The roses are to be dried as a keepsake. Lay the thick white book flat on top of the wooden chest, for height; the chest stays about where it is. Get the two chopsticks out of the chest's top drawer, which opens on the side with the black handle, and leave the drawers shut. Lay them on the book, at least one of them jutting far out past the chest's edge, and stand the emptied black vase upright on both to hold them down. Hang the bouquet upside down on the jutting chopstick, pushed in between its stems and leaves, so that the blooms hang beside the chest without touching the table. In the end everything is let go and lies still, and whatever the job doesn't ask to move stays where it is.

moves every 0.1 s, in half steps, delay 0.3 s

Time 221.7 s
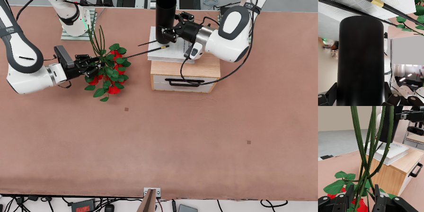C571 R434694372578534552559487421041e349604430 L504664402423520560439501421079e616593448

L494532498
L496532498
L496532500
L496532500
L496528502494498500490
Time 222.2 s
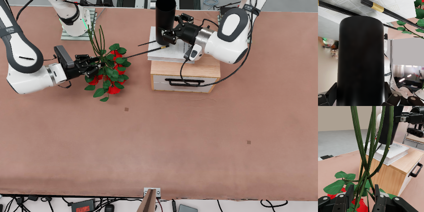C571 R434694372578534552559487421041e349604430 L503666402423520560439503421079e616594446

L496524502494498500490
L496520502494498500490
L496518502494498500490
L496518502494498500490
L498516502
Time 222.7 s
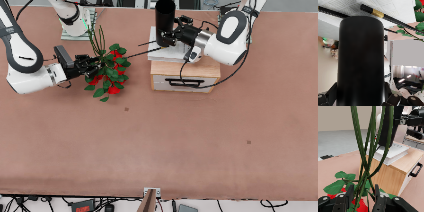C571 R433694372578534552559487420041e349604430 L503668401423520560439504421079e616594445

L500510502
hold
hold
hold
L500496498
